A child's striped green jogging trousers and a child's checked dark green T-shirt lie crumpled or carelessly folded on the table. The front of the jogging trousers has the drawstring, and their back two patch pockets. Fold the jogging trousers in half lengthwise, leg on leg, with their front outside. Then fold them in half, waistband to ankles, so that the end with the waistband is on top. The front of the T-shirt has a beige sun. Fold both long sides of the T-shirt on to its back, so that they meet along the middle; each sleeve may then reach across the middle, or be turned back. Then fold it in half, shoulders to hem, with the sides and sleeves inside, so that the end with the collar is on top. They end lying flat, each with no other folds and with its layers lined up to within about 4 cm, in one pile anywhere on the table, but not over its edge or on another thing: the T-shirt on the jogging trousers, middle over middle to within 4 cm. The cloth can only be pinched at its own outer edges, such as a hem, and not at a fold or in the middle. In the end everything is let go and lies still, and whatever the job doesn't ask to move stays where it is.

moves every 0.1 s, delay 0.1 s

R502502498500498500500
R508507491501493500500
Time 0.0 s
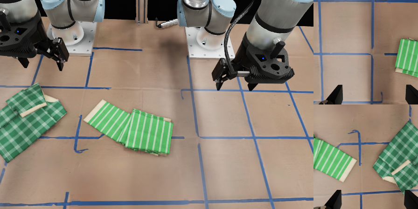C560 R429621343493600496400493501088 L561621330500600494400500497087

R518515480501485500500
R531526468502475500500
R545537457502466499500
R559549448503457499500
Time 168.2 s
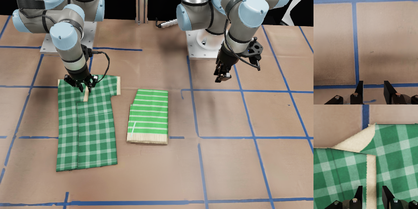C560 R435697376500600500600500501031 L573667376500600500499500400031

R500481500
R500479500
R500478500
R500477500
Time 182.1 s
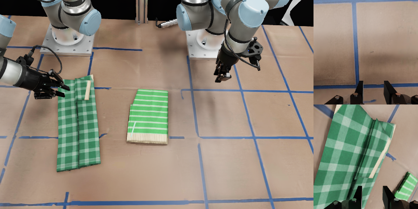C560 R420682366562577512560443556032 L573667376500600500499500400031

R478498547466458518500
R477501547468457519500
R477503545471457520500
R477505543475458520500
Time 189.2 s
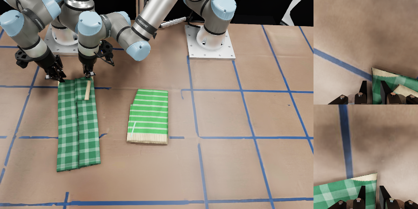C560 R407699391521598500502500600022 L431699398475597503542514411021

L502503501
R500501500500500500488 L502502501500500499488
R500501500500500500488 L502502501500500499488
R501501500500500500488 L501501501500500500488
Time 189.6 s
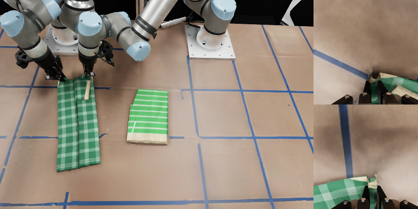C560 R406700391521598499502500600012 L432699398475597503543514411012

L501501500
hold
hold
hold
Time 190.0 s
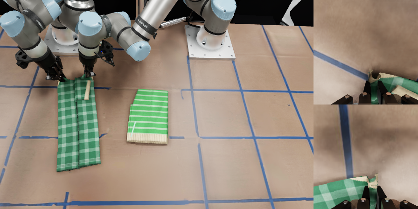C560 R407700391521598499502500600012 L432699398475597503542513410012

R500494501 L500495500
R500488501 L500489500
R500482501 L500483500
R499477499 L500477500
R499479499 L499477499
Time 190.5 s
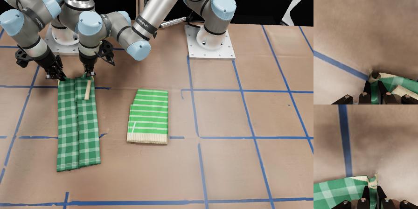C560 R407698391521598500502500600012 L432698398476597503543514411012

R499484499 L499482499
R499489499 L499487499
R499493499 L498491499
R499496499 L498494499
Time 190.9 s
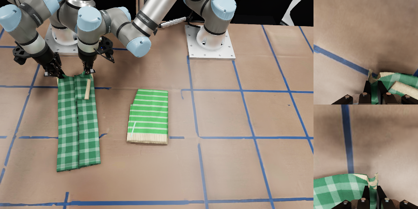C560 R407694391521598500502500600012 L432694399476597503543514411011

R499497499 L498495499
R499498499 L499497499
hold
hold
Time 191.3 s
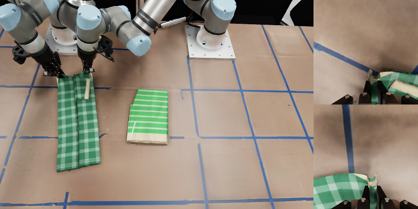C560 R407693391521598500502500600012 L432693398475597503542514410011

hold
hold
hold
hold
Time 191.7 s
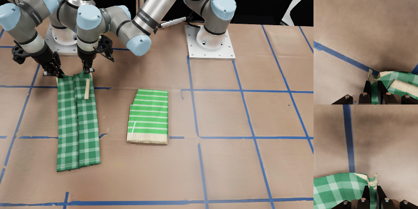C560 R406693391521598499502500600012 L432693398475597503542514411011

hold
hold
hold
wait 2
R502496498 L502497498
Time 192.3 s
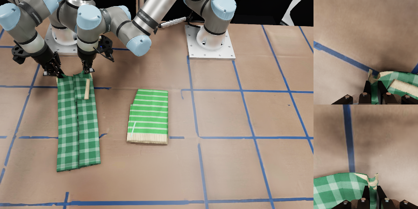C560 R406693391521598499502500600012 L432693398475597503542514411011

R504492496 L503492495
R506487493 L505487493
R507482491 L506482491
R507480490 L506478489
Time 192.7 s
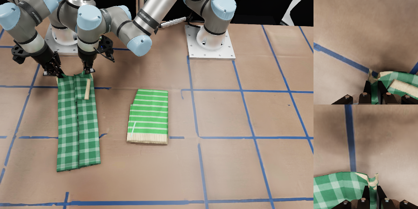C560 R407691390521598500502500600012 L433692397476597503543514411011

R508479490 L506477489
R508479490 L506477489
R508478489 L506476489
R508478489 L506476488500501500490
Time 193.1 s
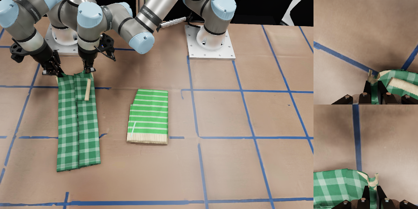C560 R409687388521598500502500600012 L435688395476597503543514411011

R508478489 L506476488
R508478489 L506476488500502500490
R508478490 L506476488
R508478490 L507475488
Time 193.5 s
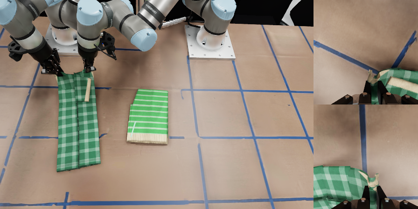C560 R411681385521598500502500600012 L436682392476597504542514410011

R507479491 L506477489500502501490
R508479491 L506477489
R508479490 L506477489500502501490
R508479490 L506477489500503501490
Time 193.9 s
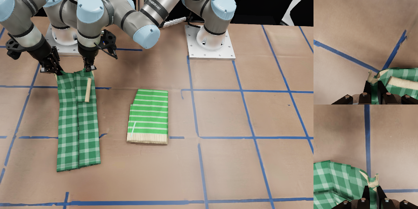C560 R412677383521598500502500600012 L438678390476597504541514410011

R508479490 L506476488499503501490
R508479490 L506476488499503501490
R508478490 L506476488499503501490
R508480491 L506477489
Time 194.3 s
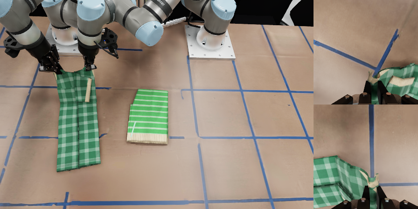C560 R414672381521598499502500600012 L440673387475597504538514409011

R508480491 L506477489500503501490
R508480491 L506477489
R508479491 L506476488500503501490
R508479490 L507476488499503501490
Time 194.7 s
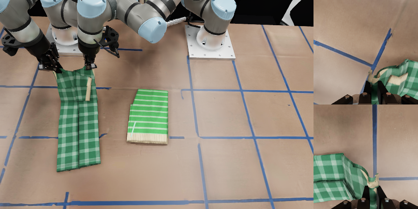C560 R416667379521598499502500600012 L441669385475597505536514408011

R508478490 L507475488499503501490
R508478490 L507475488499503501490
R508479491 L506477489
R508480491 L506477489499503501490
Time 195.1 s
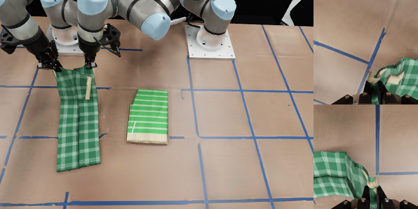C560 R418662376521598499502500600012 L443663381475597505534514407011

R508480491 L506477489
R508479491 L506476489499503500490
R508479490 L507476488499503500490
R508478490 L507476488499503500490
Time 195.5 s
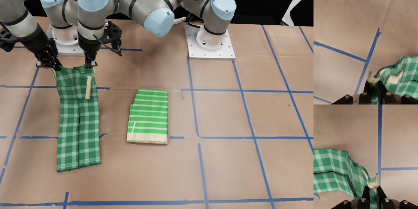C560 R419657374521598499502500600012 L445658379475597505532513406011

R508478490 L507476488499503500490
R508480491 L507477489
R508480491 L506477489499503500490
R508480491 L506477489499503501490
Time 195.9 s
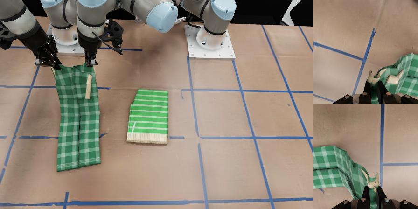C560 R421652371521598499502500600012 L447653376475597505530513405011

R508479491 L507476488499503501490
R508478491 L507476488498503501490
R508478490 L507475488498503500490
R509478490 L507475488498503500490
